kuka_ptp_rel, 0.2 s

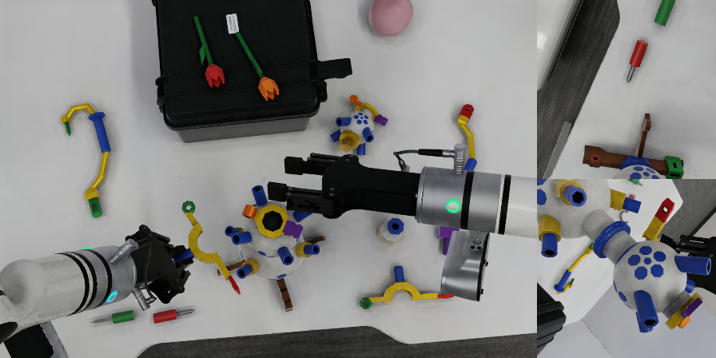R joints 41 74 -164 -78 24 -38 -104, 350 -6 287, 24 93 -29, -68 37 64, 50. L joints -28 -77 133 112 -55 -56 -178, 289 129 170, 23 -38 -90, 87 50 1, 13. Camera 160 27 977, 27 -1 -96, -5 -100 0

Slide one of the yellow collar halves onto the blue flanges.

R: PTP_REL {A1 -1.63, A2 0.60, A3 3.08, A4 -0.01, A5 -4.68, A6 0.94, A7 3.10}
R: GRIP(50.9)
L: PTP_REL {A1 -2.38, A2 -0.78, A3 0.89, A4 -6.38, A5 -9.00, A6 3.64, A7 15.51}
L: GRIP(0.0)
